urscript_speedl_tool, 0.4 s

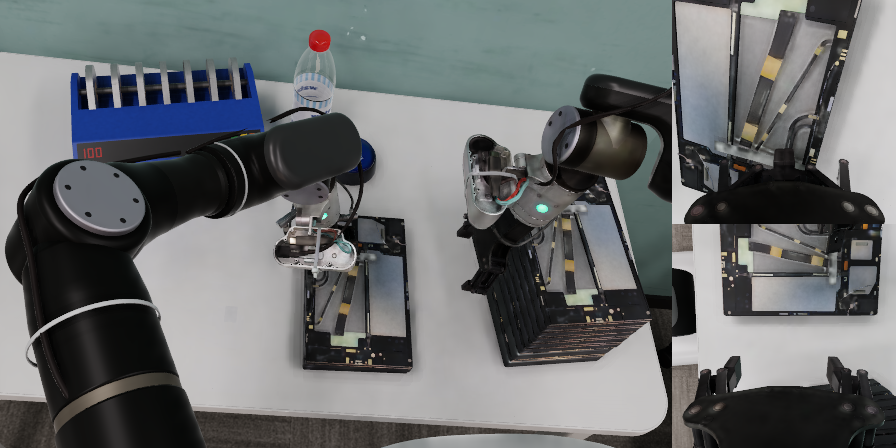R 271 740 425, -20 98 2, 1 -2 100, 70. L 107 873 486, 21 98 5, -96 22 -16, 0. Camera 932, 11 84 53, 99 -13 0

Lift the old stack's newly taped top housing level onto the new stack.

speedl(in_tool([-0.010, -0.002, 0.186, 0.01, 0.01, 0.02]), a=5) # right
rq_move(0) # right
speedl(in_tool([0.059, 0.133, -0.005, 0.14, -0.21, -0.83]), a=5) # left
rq_move(255) # left
